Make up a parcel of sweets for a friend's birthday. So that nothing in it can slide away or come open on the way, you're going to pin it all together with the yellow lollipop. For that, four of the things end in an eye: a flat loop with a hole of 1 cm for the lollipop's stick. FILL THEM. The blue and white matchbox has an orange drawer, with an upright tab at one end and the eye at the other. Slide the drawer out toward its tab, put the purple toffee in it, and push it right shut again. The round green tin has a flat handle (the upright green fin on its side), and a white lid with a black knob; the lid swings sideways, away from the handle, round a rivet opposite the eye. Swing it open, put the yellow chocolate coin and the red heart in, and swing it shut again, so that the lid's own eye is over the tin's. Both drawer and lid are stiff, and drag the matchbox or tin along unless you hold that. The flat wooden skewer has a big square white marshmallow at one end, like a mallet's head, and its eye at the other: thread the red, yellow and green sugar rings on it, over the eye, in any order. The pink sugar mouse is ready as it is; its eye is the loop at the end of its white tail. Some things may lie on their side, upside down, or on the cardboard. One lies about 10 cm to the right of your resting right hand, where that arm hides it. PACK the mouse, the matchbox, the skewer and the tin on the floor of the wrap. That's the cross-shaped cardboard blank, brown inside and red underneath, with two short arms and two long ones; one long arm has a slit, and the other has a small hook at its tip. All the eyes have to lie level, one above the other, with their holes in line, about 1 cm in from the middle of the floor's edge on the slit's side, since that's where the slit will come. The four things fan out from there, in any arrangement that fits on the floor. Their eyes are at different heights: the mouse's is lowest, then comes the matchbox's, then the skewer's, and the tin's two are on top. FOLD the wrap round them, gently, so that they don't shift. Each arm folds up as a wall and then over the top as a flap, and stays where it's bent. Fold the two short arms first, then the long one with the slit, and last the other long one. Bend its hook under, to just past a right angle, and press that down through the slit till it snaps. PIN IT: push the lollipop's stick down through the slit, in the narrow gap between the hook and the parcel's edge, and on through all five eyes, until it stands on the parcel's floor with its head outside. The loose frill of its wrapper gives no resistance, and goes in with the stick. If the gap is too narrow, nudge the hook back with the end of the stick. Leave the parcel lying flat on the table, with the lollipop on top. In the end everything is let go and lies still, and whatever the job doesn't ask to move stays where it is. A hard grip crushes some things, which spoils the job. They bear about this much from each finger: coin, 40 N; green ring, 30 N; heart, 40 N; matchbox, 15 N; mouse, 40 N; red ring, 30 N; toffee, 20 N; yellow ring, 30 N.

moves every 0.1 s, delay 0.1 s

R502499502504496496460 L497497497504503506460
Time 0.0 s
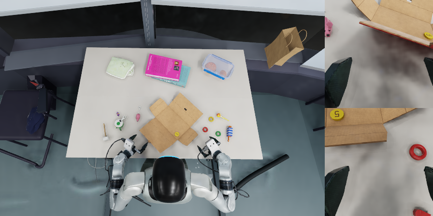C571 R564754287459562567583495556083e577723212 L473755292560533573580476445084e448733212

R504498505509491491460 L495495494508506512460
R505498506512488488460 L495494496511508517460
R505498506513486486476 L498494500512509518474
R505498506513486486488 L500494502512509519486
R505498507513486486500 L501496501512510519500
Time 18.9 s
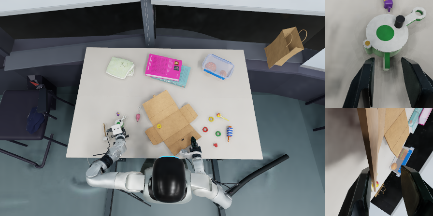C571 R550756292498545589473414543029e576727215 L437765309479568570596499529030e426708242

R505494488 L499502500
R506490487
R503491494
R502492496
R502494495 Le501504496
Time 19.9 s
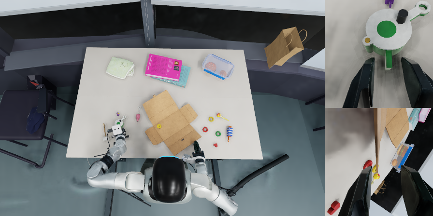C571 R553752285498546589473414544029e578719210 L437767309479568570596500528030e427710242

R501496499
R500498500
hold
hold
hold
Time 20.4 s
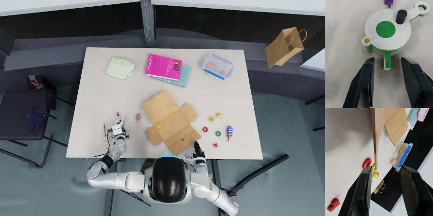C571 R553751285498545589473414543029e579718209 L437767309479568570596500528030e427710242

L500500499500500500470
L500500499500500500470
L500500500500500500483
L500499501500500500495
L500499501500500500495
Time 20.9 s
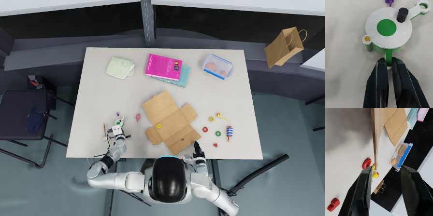C571 R553751285498545589473414543029e579718209 L437767309479568570596500528006e426709241

L500499501500500500495
L500500500
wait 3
L500485500
L500470500501499500495
L501459501
L514462500504499499495
L523464500507499500495
L528469499508499500495
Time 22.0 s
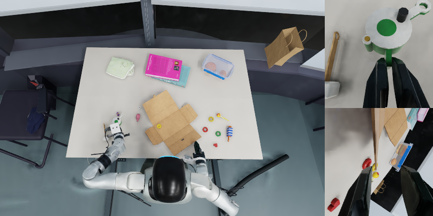C571 R553751284498545589473414543029e579718209 L438754309477566572596502529006e425700242

L532479498507506501495e500508497
L538487498506514501495e500512497
L530493499505514501495
L525495499503516502495
L526498498502519500495
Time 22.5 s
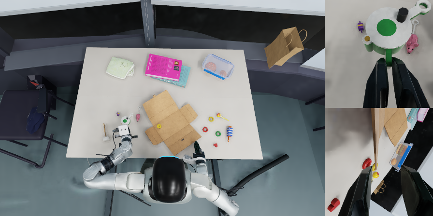C571 R553751284498545589473414543029e579717209 L451747308486560579598500517006e425702241

L528500498501523500495
L527500498501524500495
R501499502496499507500 L524500498500524500495
R502498504491498513500 L521500498500523501495
R503497506487497518500 L519500498500523501495
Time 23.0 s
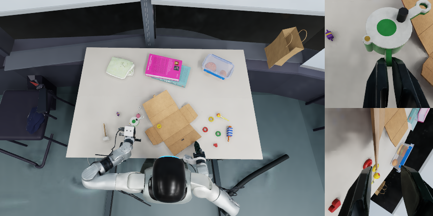C571 R553751285496548588476414545029e580716210 L462746307513559580599500485006e426697241

R502497506487498520500 L519501498499523501495
R502497507487499521500e509479507 L517501498499523501495
R501495509488499521500e505485503 L516502498498523501495
R503493510488498520500 L514502498498523502495
R504494509487497519500 L514502498498523502495
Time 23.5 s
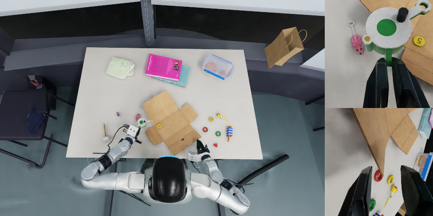C571 R554751286477560576498421561029e586705215 L471746306539559570587500451006e426695243

R505493509488498519500 L512504496498522502495
R505494510488498519500 L511505495497522502495
R506494510488499520500 L510505496497522503495
R506493510487499520500 L510505496497522503495
R506493509487499520500 L509506496497522503495
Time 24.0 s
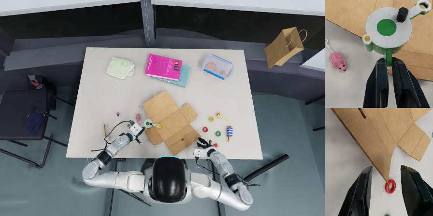C571 R555750288456565562515437576029e588703219 L478745305560561552565500424006e426699245

R506493509487499520500 L509507496497522503495
R506494508487499520500 L508506496497522503495
R507494508487499520500 L508506496497522503495
R501493508487501519500 L507506496497522504495
R494492508486503519500 L508506496497522503495
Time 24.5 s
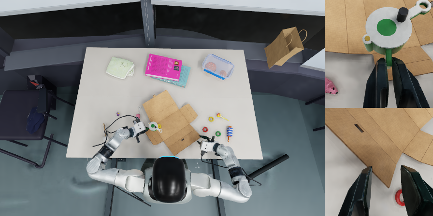C571 R555749291436560547527460588029e589705226 L483746304572563527535500406006e428705251

R480491507488506516500 L506506496498520503495
R471490508490510512500 L505506497498518503495
R465490507492510509500 L505504498499515502495
R463489508495510506500 L505503499499514502495
R462490507496511504500 L505503498499515501495
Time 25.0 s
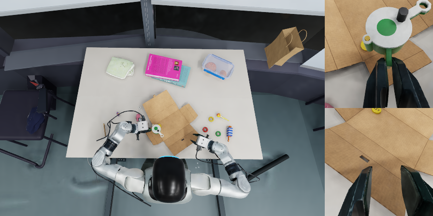C571 R544747292428554544541481589029e589707230 L486748302575566505508499400006e431709259

R461492505495511502500 L505503499499515501495
R474495503496508501500 L503502499500510501495
R474497502495508501500 L502506500500509501495
R471496503495509502500 L502509500500509501495
R461493503495509502500 L503512501500511500495
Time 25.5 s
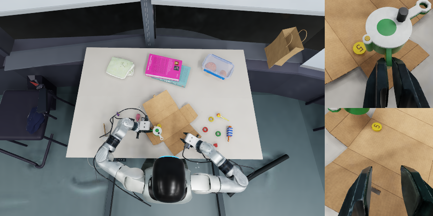C571 R529744294433554550552487584029e588710237 L488750302573568491490498401006e434712263

R475499500495507501500 L501508500500507500495
R476501499494507500500 L501503501500504500495
R473499502495509500500 L501499501
R463495502495508501500 L502498501
R476501499495506499500 L503497501
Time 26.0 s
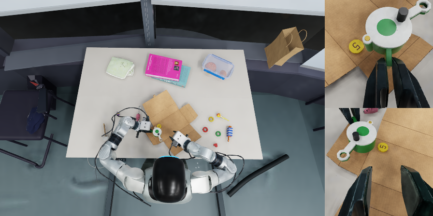C571 R514741296437554555562493578029e581721250 L487753302571569486483497402006e436714265

R482502500495506499500 L503497501
R485500503496507500500 L503497501
R481496503497505502500 L502498500
R485497504497505501500
R487497505498504500500
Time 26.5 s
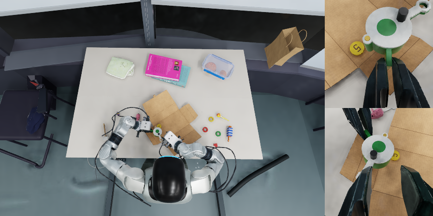C571 R505741295441557557568498574029e571727260 L488753302571569486482498402006e437714265

R489497504498503501500
R491497504499503501500
R491495504499503502500
R489494505499503502500
R490494505499503502500 Le499494501
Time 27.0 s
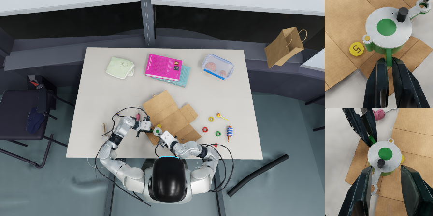C571 R501741295443559557570499571029e566728264 L488753302571569485482498402006e436714265

R493495505 Le499494501
R495495504
R497496504
R497495504
R498495504
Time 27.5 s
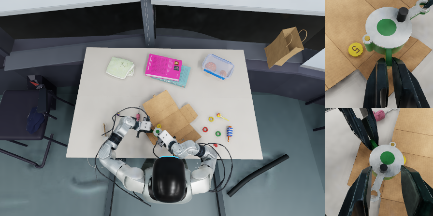C571 R499742295444559558572499570029e564729265 L488753301571569485481497402006e436712266

R498495504
R498495504
R499496503
R499498501
hold
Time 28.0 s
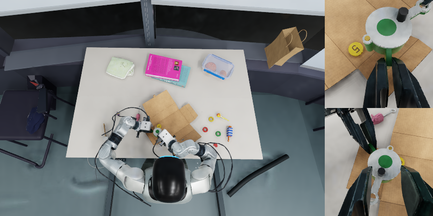C571 R499740296444558559572500569029e563728266 L488753301571569485482497402006e436712266

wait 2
R497504502501500501500
R494507503501500502500
R494509505
R497507504501501501500
R498507502
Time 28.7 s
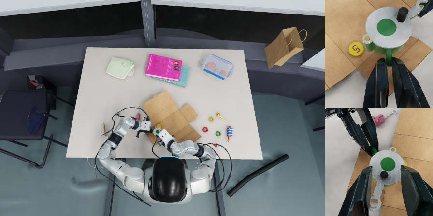C571 R497742297443557559572501569029e562730265 L488753301571569485482497402006e436712266

R498508501
R497508501
R498509501500500501500
R499508501
R499505501
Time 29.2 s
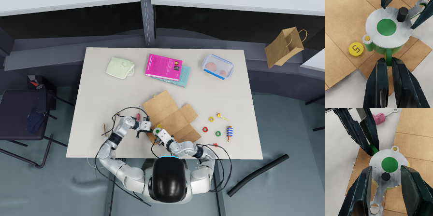C571 R496745298442556559573502569029e562732263 L488753301571569485482497402006e436712266

hold
hold
hold
hold
R500500499501500500494
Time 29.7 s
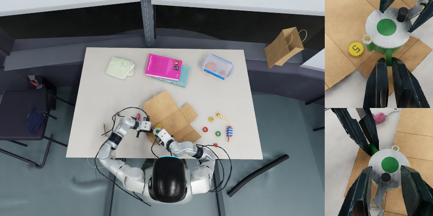C571 R496746298442556559573502568029e562732262 L488753301571569485482497402006e436712266

R500500499501500500494
R500500499500500500488
R500499499500499500488
R500499499500499500489
R500499500500500500492
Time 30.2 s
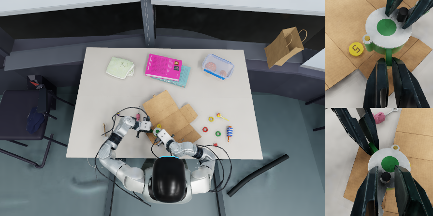C571 R496746298442556560573502568014e562732262 L488753301571569485482497402006e436712266

R500499500500500500495
hold
hold
hold
R499500500500500500504
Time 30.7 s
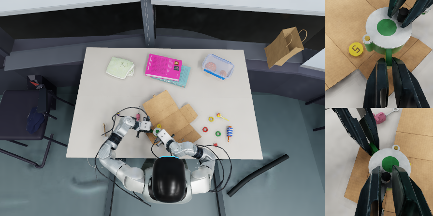C571 R496746298442556560573502569010e563731262 L488753301571568485482497402006e436712266

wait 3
R505501503500493500500
R510501506501485500500
R512500510501480500500
R513500514501481500500
R512500517501482500500
R511500520502482500500
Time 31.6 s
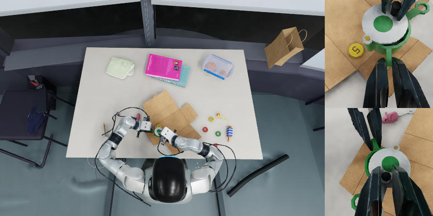C571 R498746299428556542552504585010e570725263 L488753301572568485482498402006e436712266

R510501522503483499500
R509501525503483499500
R508501527504484499500 L500501498
R507500529504484499500 L501500497
R504499530505484499500 L503500496
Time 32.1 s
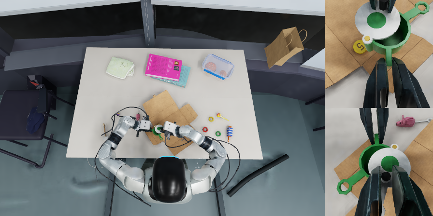C571 R500746303418554515522506597010e571718268 L487753303571569488485499401006e436712266

R501498530505484499500 L504500494499503499495
R498498526505485500500 L505499494499504498495
R496497521505487501500 L506499495500504498495
R497496519505490501500 L508499494500504497495
R498496515504495501500 L509499493500504497495
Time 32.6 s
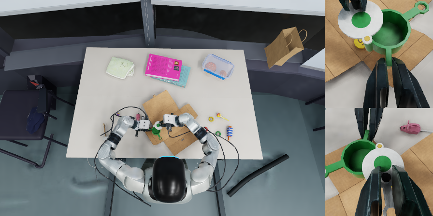C571 R499747311416555494496504600010e563716275 L486753304570570489486498401006e436712266

R497496513503496501500 L509498494500504497495
R496495512503495501500 L509498495500504497495
R495495513503493500500 L508498495499504497495
R493495511503492501500 L507498496500503498495
R496496509503495501500 L505499498
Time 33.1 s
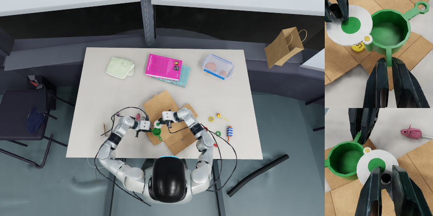C571 R497747314418555485484503599010e556715279 L487753302571570486483498401006e436712266

R499496506503498501500 L503499500
R501497505
R500497505
R500497505
R500497504
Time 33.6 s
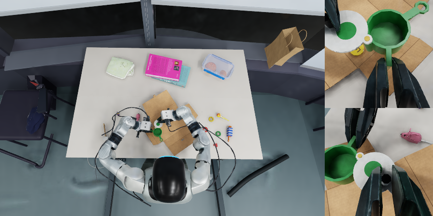C571 R496746315418554483480501598009e552714281 L488753302571569486482498402006e436712266

R500497504
R500497503
R500498503
R500498503
R500499502
R500499502
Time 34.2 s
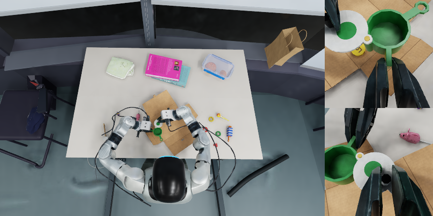C571 R496746316418554483480500598009e551713281 L488753302571569486483499402006e436712266

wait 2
R500500501500500500530
R500499501500500500530
R501500498499499500520
R500502494 L499501503
R500503495 L499501502
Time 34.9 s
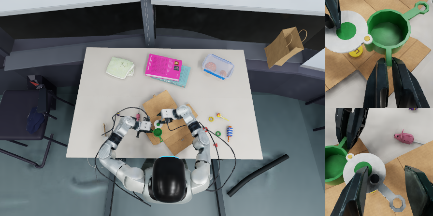C571 R496745317417554486483498598039e551713281 L488752301571568484481498402006e436712266

R501503496 L499501502
R501503498
R501502499
hold
hold
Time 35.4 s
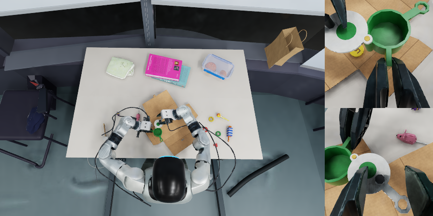C571 R496746317417554485482499598039e551713281 L488753302571568485482498402006e436712265

hold
L488499499500495500495
L477497497500490501495
R500491500 L471493497500487500495
R500482500 L474489498501487499495
R500493499500505496500 L474490498501486498495
R499508498501510494500 L474490498501487498495
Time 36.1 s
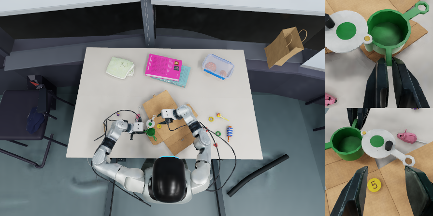C571 R497744316418555485483501598039e553713281 L476753300570571496498496400006e431708259

R499512498501509494500 L485491500501492498495
R499515498501509493500 L495492502502496498495
R500515500501510493500 L501495501
R502518499501510493500 L500497500
R501511500501507496500 L500497501
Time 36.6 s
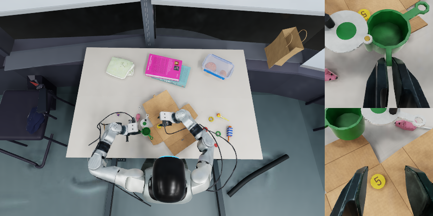C571 R496750315422563496497503600039e557715279 L471751300571570504508497400006e428705254

R501508501502505496500 L500497501
R501507502502505496500
R502508501501505496500
R502508501501506497500
R502508501501505497500
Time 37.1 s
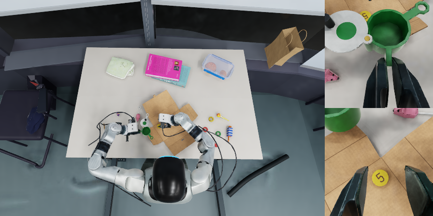C571 R497755314426567502505503600039e558716277 L471750300571570504508498400006e428704254

R501507501501505497500
R501505502502504497500
R500502501502503498500
hold
hold
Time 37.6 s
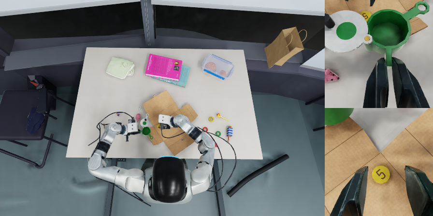C571 R497757314429570506511503599039e558717277 L471750300571570504508498400006e428704254

R500499502
R500499502
R500499502
R500498501
hold
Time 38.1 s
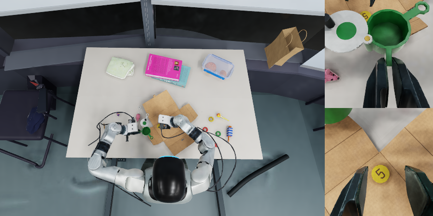C571 R497758314429570507511502599039e558717277 L471750300571570504508498400006e428704254

hold
hold
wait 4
R500507499499500495500
R499513497499500489500
R500518497499499488500
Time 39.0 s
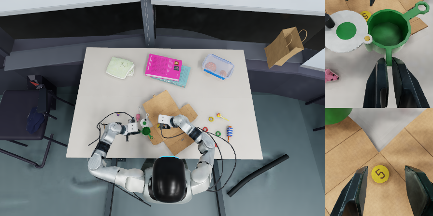C571 R497758314431572507512502599039e558717277 L471750300571570504508498400006e428704254

R500518497499499491500
R501516498499500494500
R500510499499500496500
R500508499
R500509499
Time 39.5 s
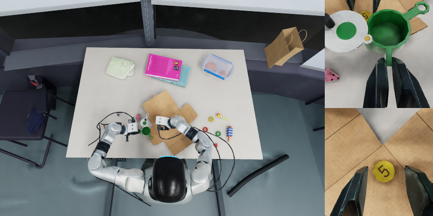C571 R497764313438579505512502599039e555718278 L471750300571570504508498400006e428704254

R499509499
R498510499
R498510499
R498507499
R499504499
